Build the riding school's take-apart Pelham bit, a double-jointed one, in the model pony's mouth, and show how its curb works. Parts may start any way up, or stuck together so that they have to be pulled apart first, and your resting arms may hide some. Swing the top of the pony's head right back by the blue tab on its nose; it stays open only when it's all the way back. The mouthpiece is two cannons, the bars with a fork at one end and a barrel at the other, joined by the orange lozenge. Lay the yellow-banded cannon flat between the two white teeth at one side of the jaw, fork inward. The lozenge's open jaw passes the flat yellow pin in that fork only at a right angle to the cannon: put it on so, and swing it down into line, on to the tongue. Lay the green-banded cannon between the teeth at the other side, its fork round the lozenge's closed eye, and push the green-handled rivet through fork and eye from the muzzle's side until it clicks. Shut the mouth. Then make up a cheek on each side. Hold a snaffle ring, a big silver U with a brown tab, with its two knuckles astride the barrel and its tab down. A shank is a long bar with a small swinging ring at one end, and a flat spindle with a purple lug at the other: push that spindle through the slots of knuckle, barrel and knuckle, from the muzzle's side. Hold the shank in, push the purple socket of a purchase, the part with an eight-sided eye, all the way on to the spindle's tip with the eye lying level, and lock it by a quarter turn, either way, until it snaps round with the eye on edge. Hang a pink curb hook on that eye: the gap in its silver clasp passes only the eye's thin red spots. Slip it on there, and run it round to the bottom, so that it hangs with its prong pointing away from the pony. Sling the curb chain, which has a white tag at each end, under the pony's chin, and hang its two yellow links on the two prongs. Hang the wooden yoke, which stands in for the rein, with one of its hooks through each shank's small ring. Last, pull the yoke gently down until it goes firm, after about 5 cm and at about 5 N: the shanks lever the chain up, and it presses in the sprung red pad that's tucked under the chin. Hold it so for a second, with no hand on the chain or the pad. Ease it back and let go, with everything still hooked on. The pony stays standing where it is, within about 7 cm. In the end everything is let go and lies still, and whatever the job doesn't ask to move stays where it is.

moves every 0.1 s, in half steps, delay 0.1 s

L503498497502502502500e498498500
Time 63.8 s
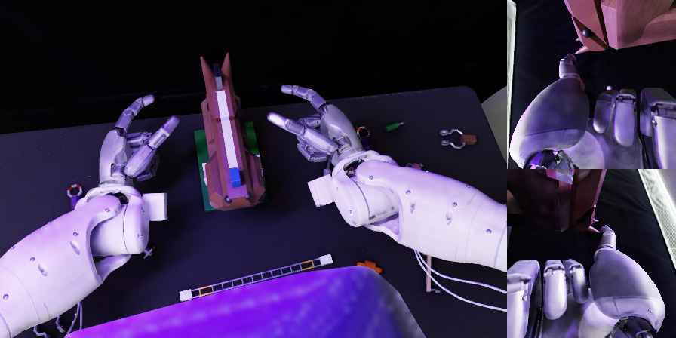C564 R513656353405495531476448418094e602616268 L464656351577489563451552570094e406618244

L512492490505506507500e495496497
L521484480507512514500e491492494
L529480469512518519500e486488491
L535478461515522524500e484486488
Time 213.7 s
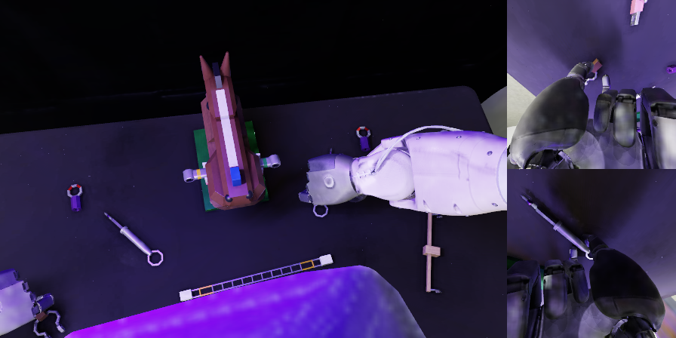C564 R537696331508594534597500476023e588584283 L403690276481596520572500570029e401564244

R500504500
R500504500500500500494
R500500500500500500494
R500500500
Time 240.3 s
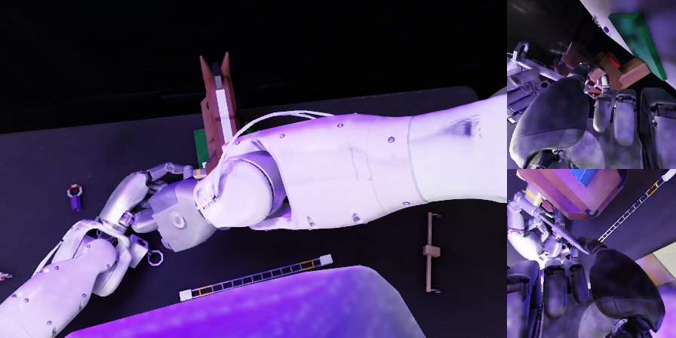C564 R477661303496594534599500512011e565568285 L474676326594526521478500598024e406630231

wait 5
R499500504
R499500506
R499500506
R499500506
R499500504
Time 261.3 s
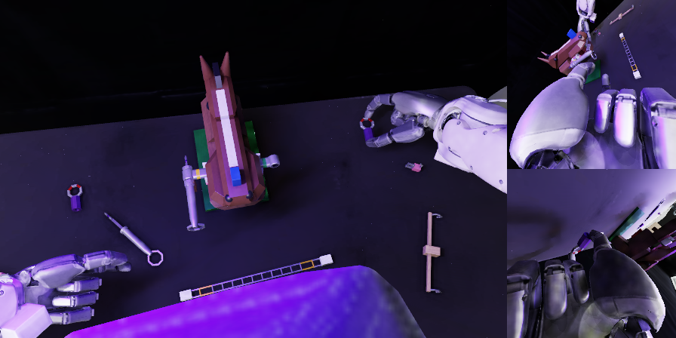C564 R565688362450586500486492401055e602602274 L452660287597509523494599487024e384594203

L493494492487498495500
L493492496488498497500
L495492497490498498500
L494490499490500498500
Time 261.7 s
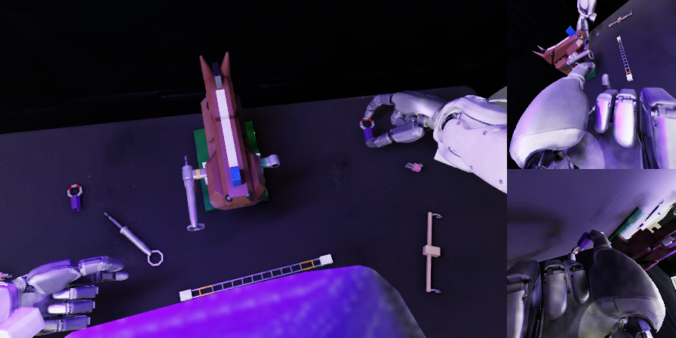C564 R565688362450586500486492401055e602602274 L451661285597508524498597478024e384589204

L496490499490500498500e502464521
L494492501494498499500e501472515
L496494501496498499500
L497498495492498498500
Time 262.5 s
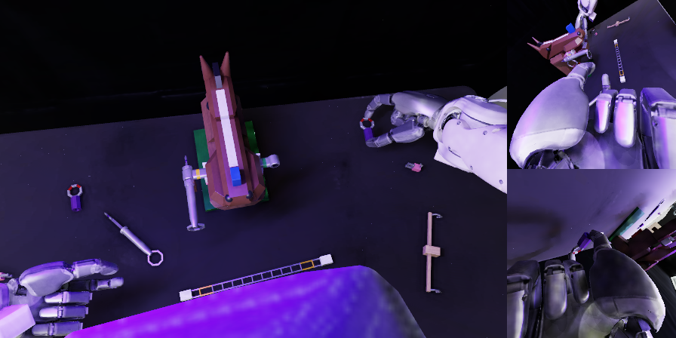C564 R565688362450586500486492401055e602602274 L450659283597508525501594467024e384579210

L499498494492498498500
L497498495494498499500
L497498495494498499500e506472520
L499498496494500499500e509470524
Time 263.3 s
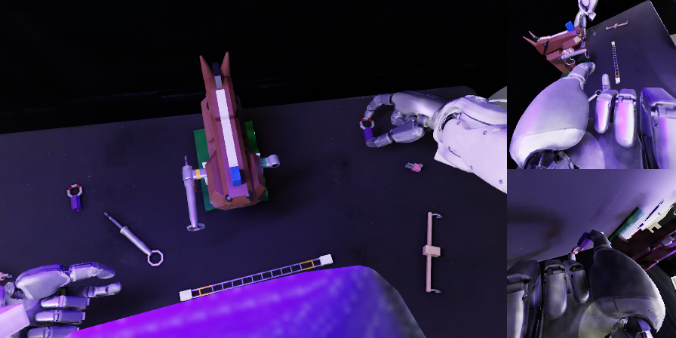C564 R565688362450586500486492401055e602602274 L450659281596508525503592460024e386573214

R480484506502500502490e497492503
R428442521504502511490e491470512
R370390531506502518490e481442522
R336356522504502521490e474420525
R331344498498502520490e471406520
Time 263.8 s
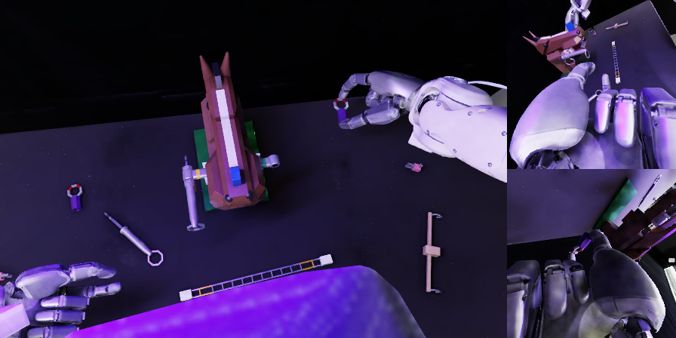C564 R544671366441581502486492401055e599593277 L450658281596508526503592460024e386573214

R349354469495500513490e473400511
R380380451492502507490e475406501
R416416451491502502490e480424496
R456454466e487454495
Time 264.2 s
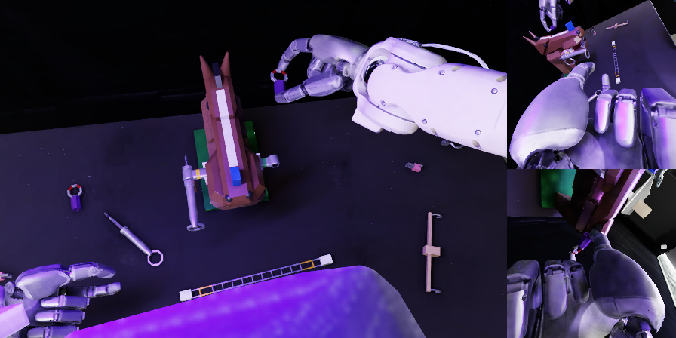C564 R514643359434575499485485402055e594574279 L450658281596508526503592460024e386573214

R486484489e497482497
hold
hold
hold
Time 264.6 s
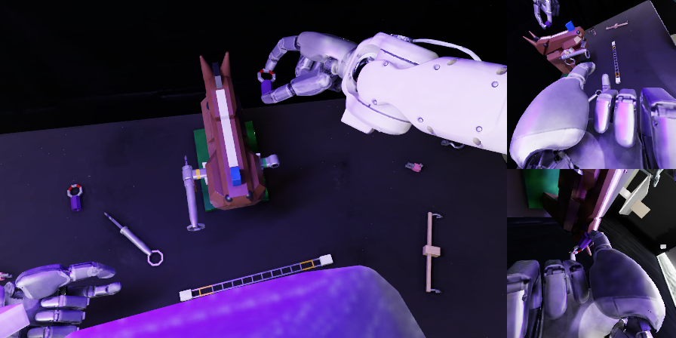C564 R510639356434575498485484402055e593569278 L450658281596508526503592460024e386573214

hold
R480494488500498498490e492492500
R431484452499490496490e471472504
R383476405499482494490e444448504
R368482365501476488490e425430498
R385500340498476479490e414422490
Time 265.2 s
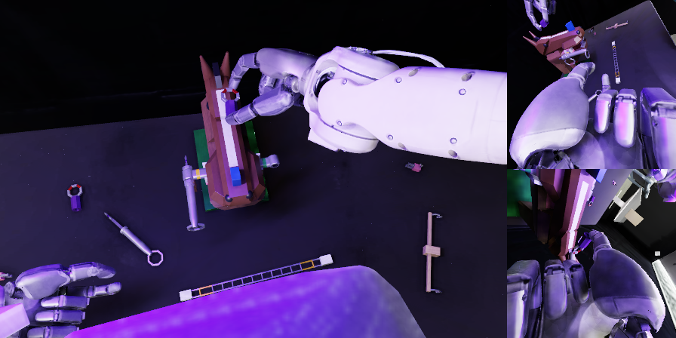C564 R492636340438578491494484401055e584561279 L450658281596508526503592460024e386573214

R423520334500480473490e411424479
R464534353502484470490e419432470
R496536389502490472490e435450471
R506524436502496482490e460470479
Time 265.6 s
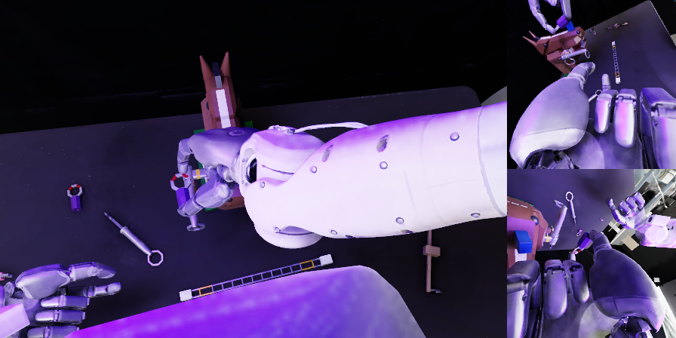C564 R478640310454587484504484401055e567547275 L450658281596508526503592460024e386573214

R505508479501498494490e485488493
hold
hold
hold
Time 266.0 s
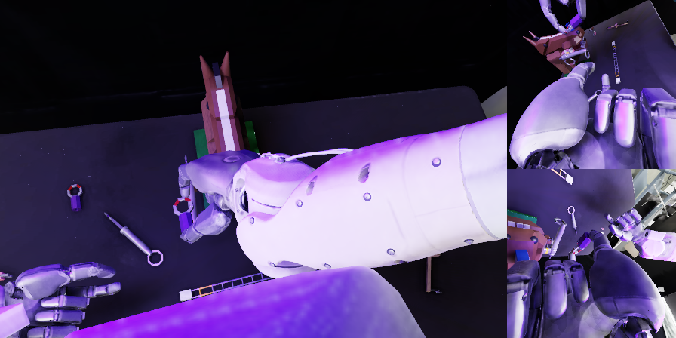C564 R479643302461591484505484401055e562544273 L450658281596508526503592460024e386573214

hold
R491510494494504501490e494510507
R468536477483512504490e480536526
R445562453468520505490e464564541
R436572435460524506490e460578542
R443562432462520504490e464574533
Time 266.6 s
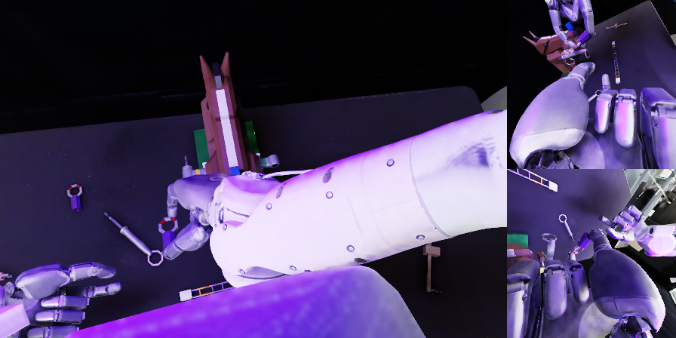C564 R471652295456586473494467406054e558552278 L450658281596508526503592460024e386573214

R464540451475514501490e475550519
R486516481490506500490e490520508
R497504495
hold
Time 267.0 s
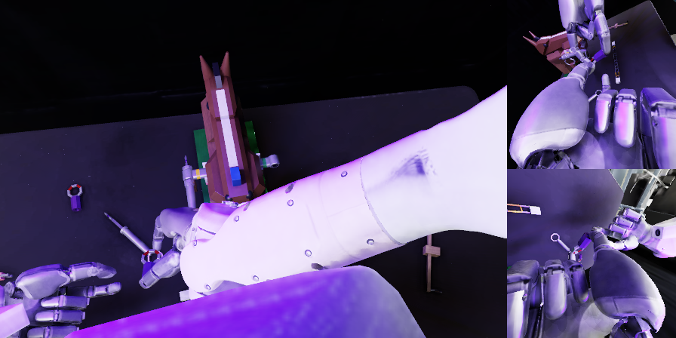C564 R464659287452580464487453413054e553562282 L450658281596508526503592460024e386573215

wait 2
L509500504500500500505
L519502506500500500505
L520502504e516474540
L517502506e518466547
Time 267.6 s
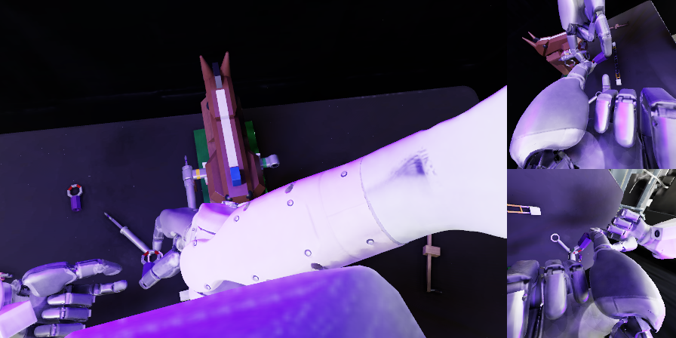C564 R464659287452580464487453413054e553562282 L452659282596507526504592460028e387572217

L511502505
L512502501
L514500503e518478532
L513502505e522472540
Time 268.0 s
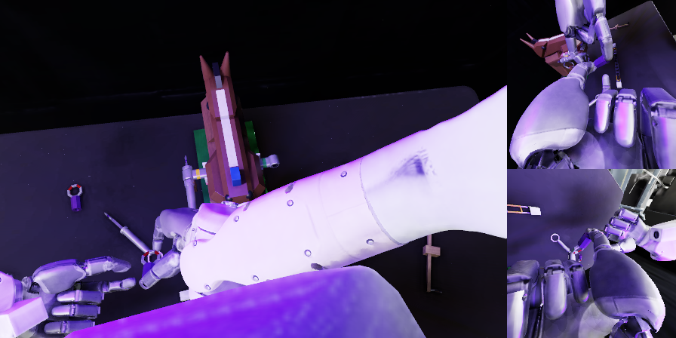C564 R464659287452580464487453413054e553562282 L455659283596507526504592460028e389568223

L512502503
L510502500
L510502502e515486524
L508500502e518482529
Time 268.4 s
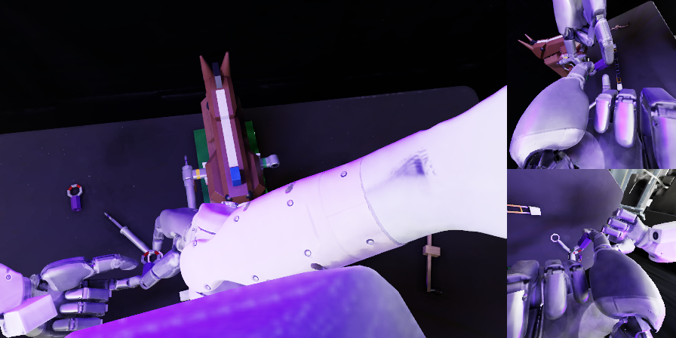C564 R464659287452580464487453413054e553562282 L457659284596507526504592460028e392564229

L508500502
L508502502
L506502501
L506500501e514488519
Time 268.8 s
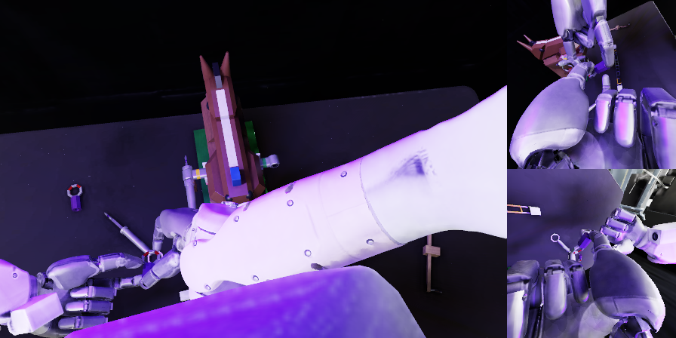C564 R464659287452580464487453413054e553562282 L459659284596507526504592460028e395562232

L506500501e517486524
L506502501
L508502502500500498496
L508500502
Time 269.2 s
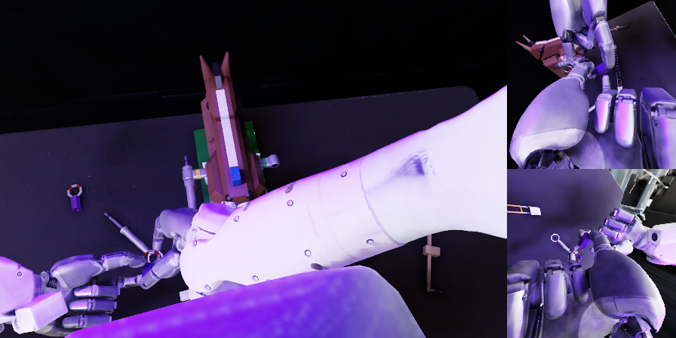C564 R464659287452580464487453413054e553562282 L460659285596507526504592460028e397560236

L506500501e513492515
L506502501e515488518
L506502499
L506500499
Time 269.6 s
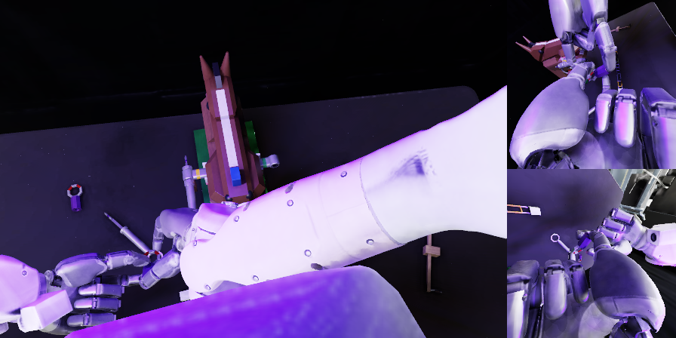C564 R464659287452580464487453413054e553562282 L462659285596507526504592460026e399560238

hold
hold
hold
hold
L500500500500500500482
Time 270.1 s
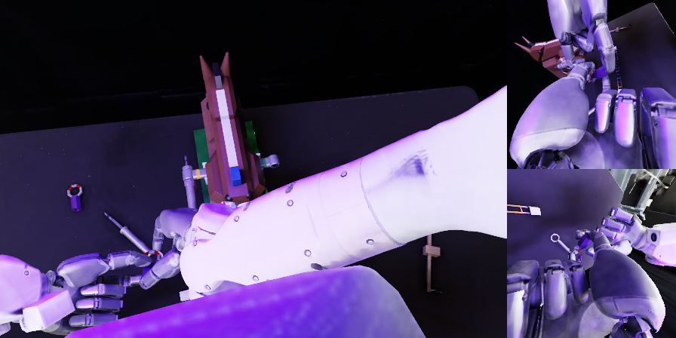C564 R464659287452580464487453413054e553562282 L462659285596507526504592460026e399560238

L500500500500500500482
L500500500500500500495
L500500500500500500495
L500500500500500500495
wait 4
R502500502500500500518
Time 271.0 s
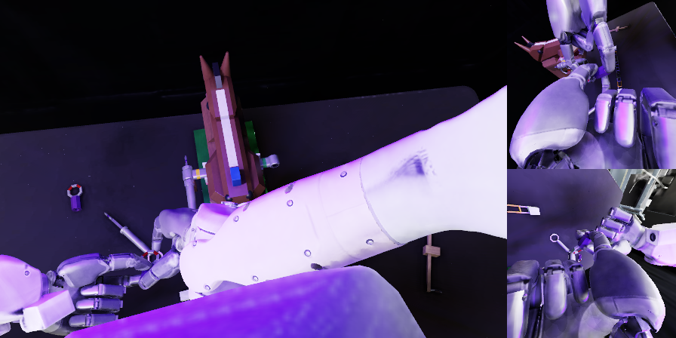C564 R464659287452580464487453413054e553562282 L462659285596507526504592460015e399560238

R502500502500500500518
R500500500500500500510
hold
hold
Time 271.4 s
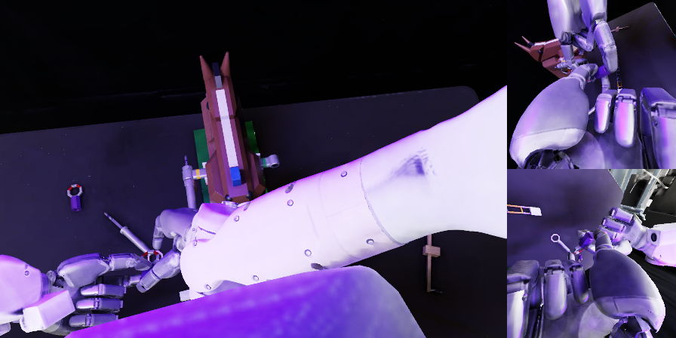C564 R464659287452580464487453413067e554561282 L462659285596507526504592460015e399560238

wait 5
R514476511
R528452522
R522460519502500500488
R512480511500500500488e503468484
R509488506500500500480e493472484
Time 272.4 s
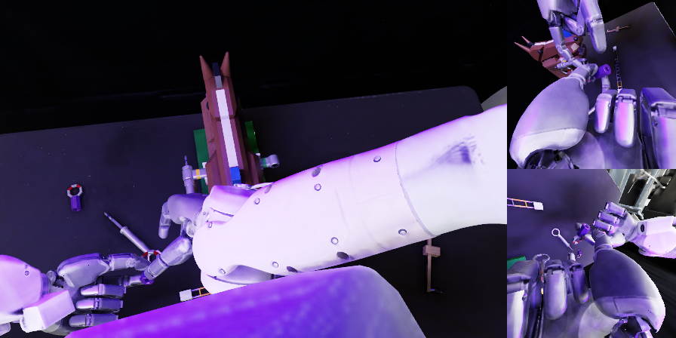C564 R468652290452580464487453412062e559557281 L462659285596507526504592460015e399560238

R507488504500500498485
R507488506500500500481
R507488506500500500486
R503494503
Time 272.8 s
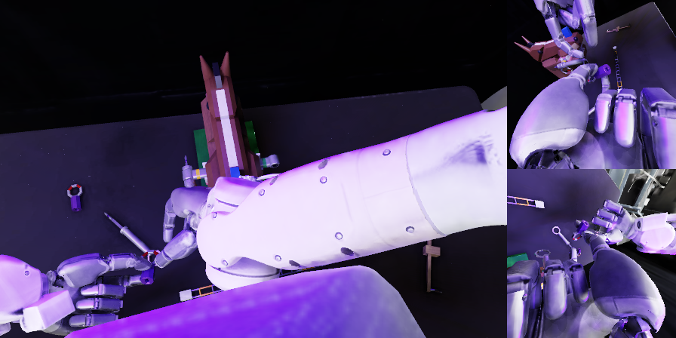C564 R470650291452580464487453412031e559552278 L462659285596507526504592460015e399560238

hold
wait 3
R503496507500504502500e508502502
R512486529500512510500e530506504
R526474559500522518500e558512506
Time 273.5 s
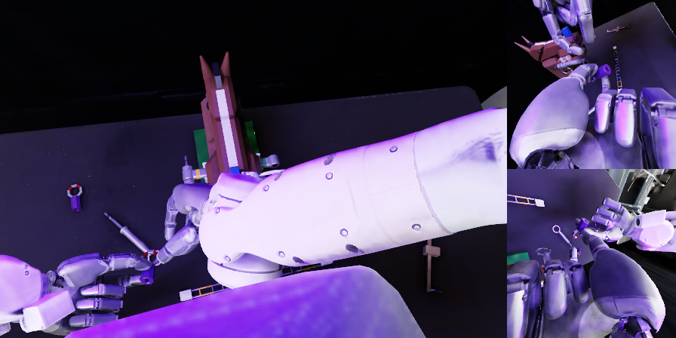C564 R470649292452580465487453413025e560552278 L462659285596507526504592460015e399560238

R543464583501532525500e583520504
R562458599502540529500e600526499
R583460608503544531500e611534489
R603464608503548531500e615540478
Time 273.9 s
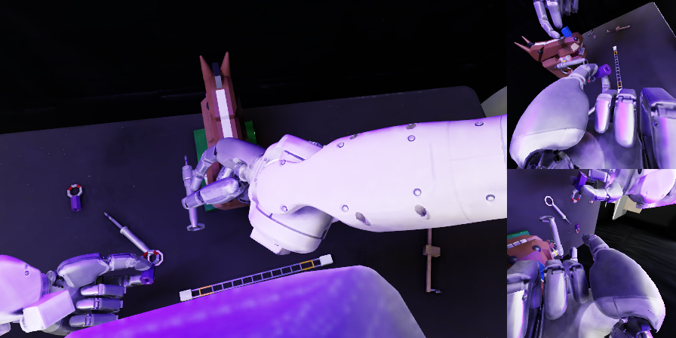C564 R482640312428567482474450417025e580557278 L462659285596507526504592460015e399560238

R619472604504550529500e614544467
R628480591504550528500e603546459
R627488573503546523500e590542454
R615496554502538517500e573538456
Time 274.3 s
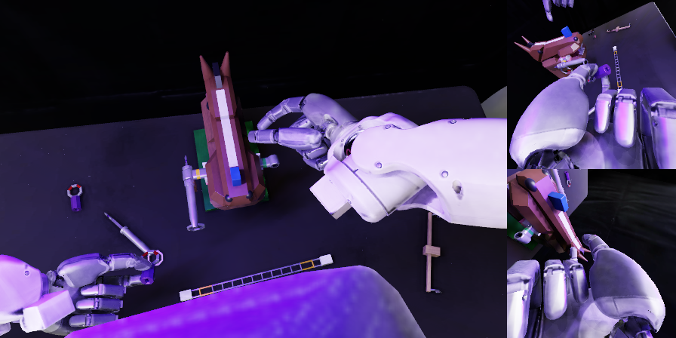C564 R508635332415550513457445429025e602566272 L462659285596507526504592460015e399560238

R590500536504530511500e553530464
R553500520503518507500e529518478
R519500508502506502500e510506492
R503500503
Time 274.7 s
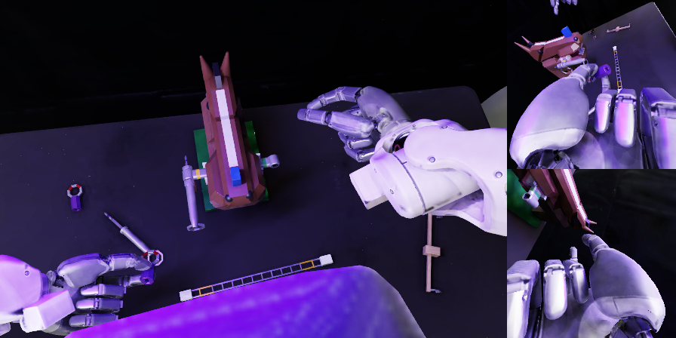C564 R523634339415543530449442436025e613572265 L462659285596507526504592460015e399560238

hold
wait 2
L495502513502498502490e507498508
L482508547507494506490e522494529
L472510590514492511490e543494554
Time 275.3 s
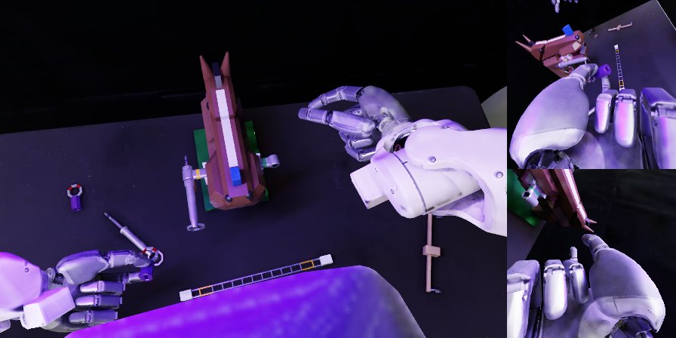C564 R524634339415543530448443436025e613572265 L462660286596508527504592460015e399559239

L477506626522492513490e562498571
L494496648528492510490e577506580
L522486652533496507490e589514581
L551476644534500501490e591522571
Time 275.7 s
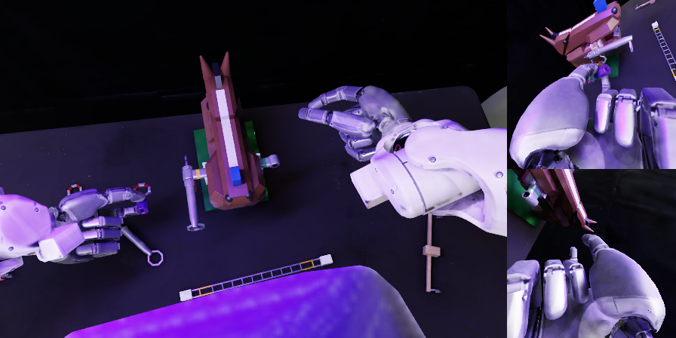C564 R524634339415543530448443437025e613572265 L458660317593509536498598480015e414560255

L570470622533504497490e584526557
L571472589528504496490e567524541
L549482549515502497490e542514523
L519494516e517506508
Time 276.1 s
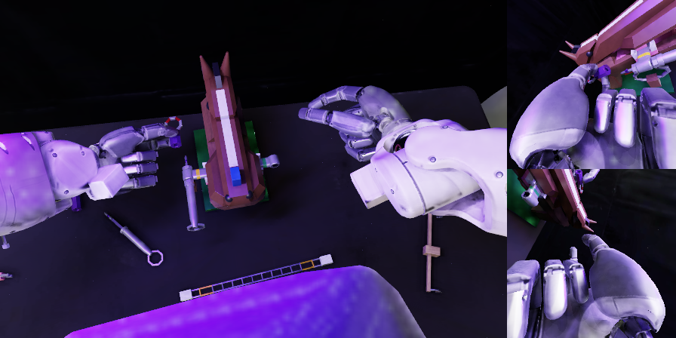C564 R524634339415543530448443437025e613572265 L470654341593500536500600502015e430564266

hold
hold
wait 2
L500506500
L500514500
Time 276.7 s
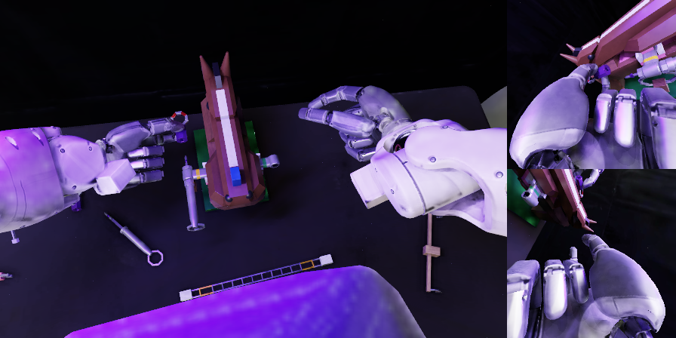C564 R524634339415543530448443437025e613572265 L472653342593499536500600503015e432565267

L500514500
L500512500
L500512498
L502510498
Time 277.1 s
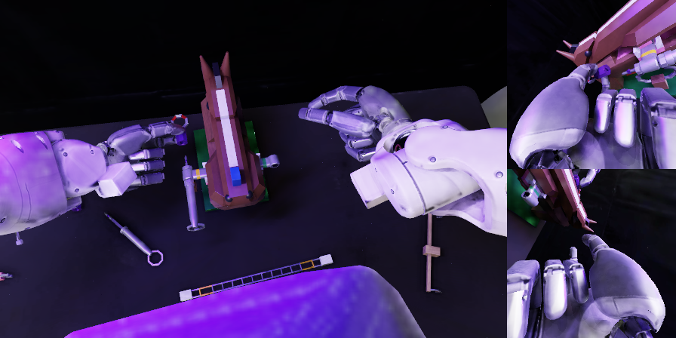C564 R524634339415543530448443437025e613572265 L471656342593499536500600503015e432567268

L502510500
L500508500
L500508498
L500508500
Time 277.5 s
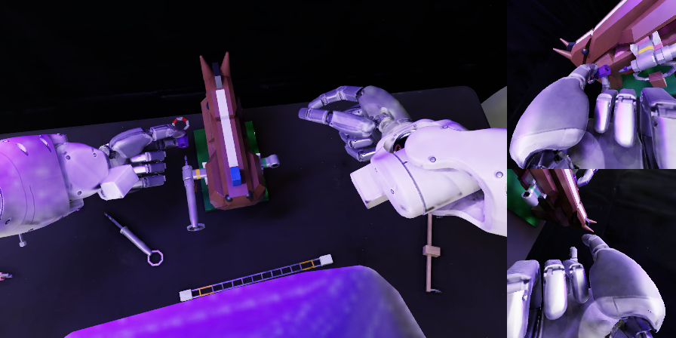C564 R524634339415543530448443437025e613572265 L472658342593499536500600503015e432569268

L500506500
L502506498
L502506500
L500506500
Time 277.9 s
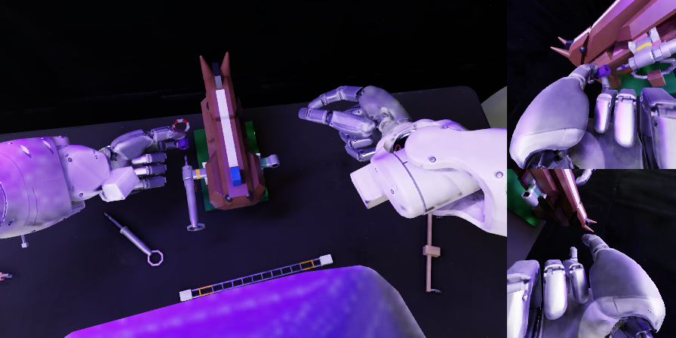C564 R524634339415543530448443437025e613572265 L472659342593499536500600503015e432570269

L500508498
L502508498
L502506500
L500506500
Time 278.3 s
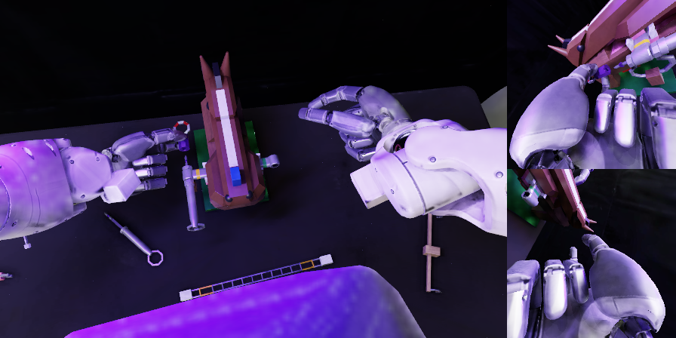C564 R524634339415543530448443437025e613572265 L472661342593499536500600503015e432571269

L500506500
hold
hold
hold
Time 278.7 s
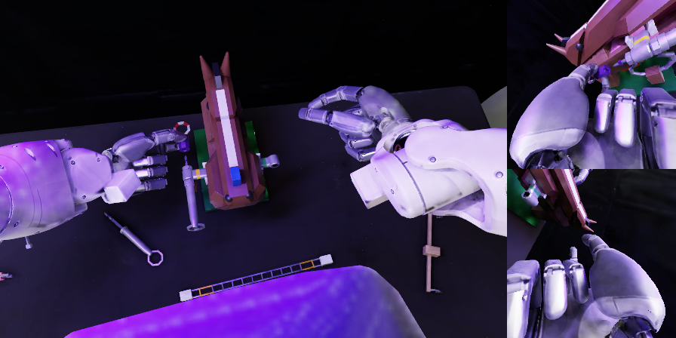C564 R524634339415543530448443437025e613572265 L472662342593499536500600503015e432572269

hold
R495510493497498503500e502506500
R485536474491490512500e506524501
R476562452485482523500e510544502
R472578432480482535500e513560499
R474578421478484544500e516570493
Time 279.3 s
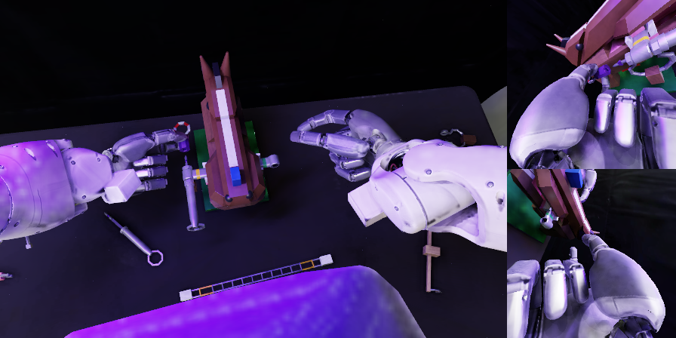C564 R520642333409536521459434437025e614577265 L472662342593499536500600503015e432572269

R487568419479490549500e518570485
R500554424479498549500e517564479
R512542437482504545500e515554477
R518530455486508534500e513542478
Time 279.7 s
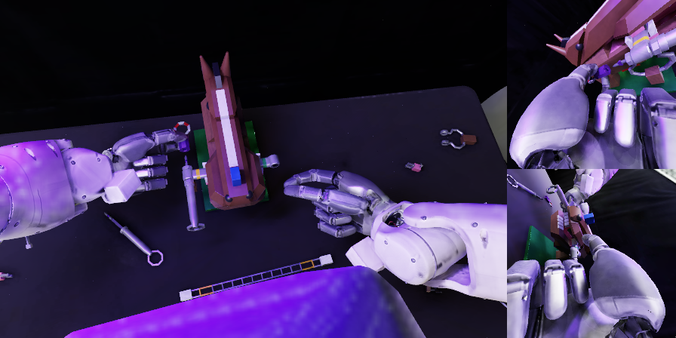C564 R517656316401503510492416446025e617592262 L472662342593499536500600503015e432572269

R514516474492506519500e509522486
R506504491496502507500e503508495
hold
hold
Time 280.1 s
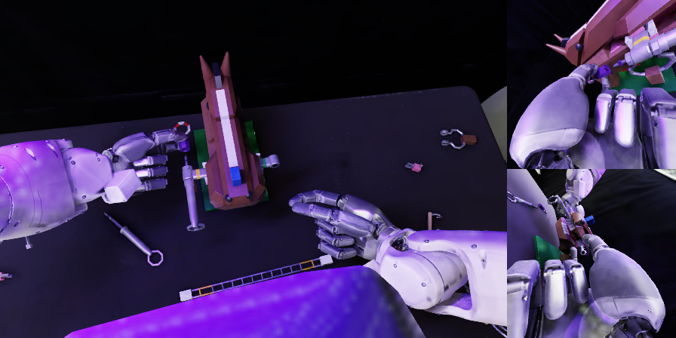C564 R519660310402488514504412452025e619598259 L472662342593499536500600503015e432572269

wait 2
R493504496495500503500e495506503
R472514490487494512500e484520515
R443522477476488525500e468538526
R419526468466486536500e454558531
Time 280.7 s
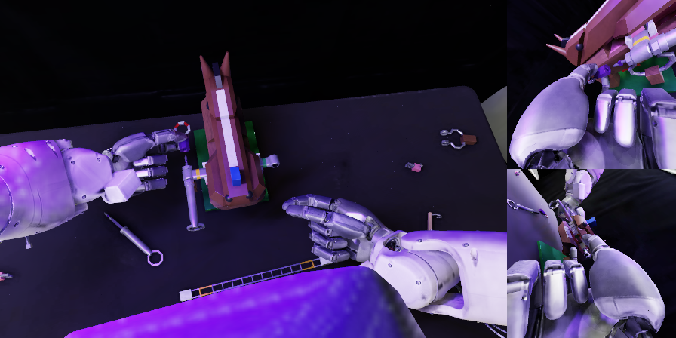C564 R515662308403481513512410459025e616601261 L472662342593499536500600503015e432572269

R402522460457484546500e443576528
R395514455453486555500e433588518
R397504455452490561500e427598505
R410494462453496564500e426598490
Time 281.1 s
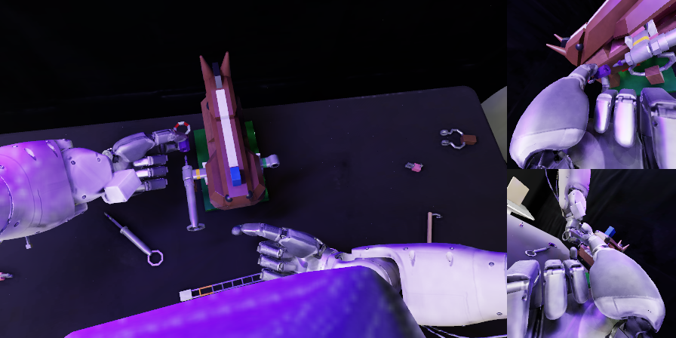C564 R494666300415450515549413492025e604618266 L472662342593499536500600503015e432572269

R428490472458502561500e431590477
R447492480464506554500e439576470
R466494486473508541500e453556471
R483496494485506523500e473532482
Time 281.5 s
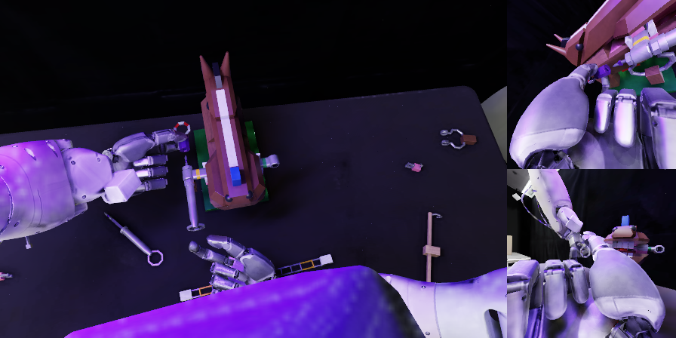C564 R480664295443426535581443512025e591635262 L472662342593499536500600503015e432572269

R493498496494502507500e491510494
R498500500
hold
hold
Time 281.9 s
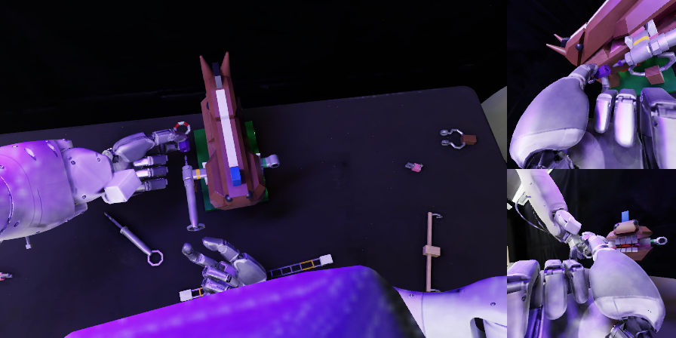C564 R479664295448424540585449513025e588638260 L472662342593499536500600503015e432572269

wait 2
R498500502500500500487
R497500503500500500487
R499500506
R498500508
R498500508
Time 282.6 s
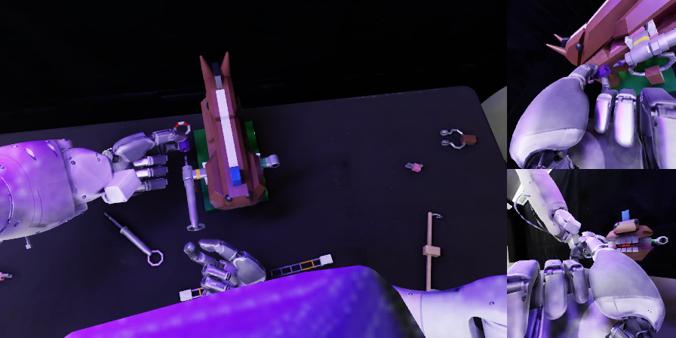C564 R478664295448424540585449513012e587638260 L472662342593499536500600503015e432572269

R498498508500500500489
R498498508500500500488
R499500506
R499500506
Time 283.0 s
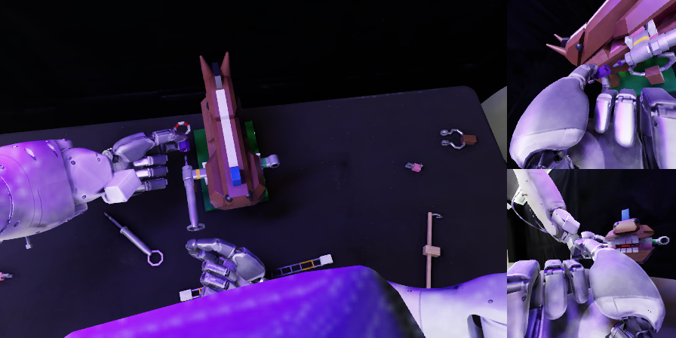C564 R478664297448424540585449513000e587638261 L472662342593499536500600503015e432572269

R498500508
R498500508
R499500506
R499500506
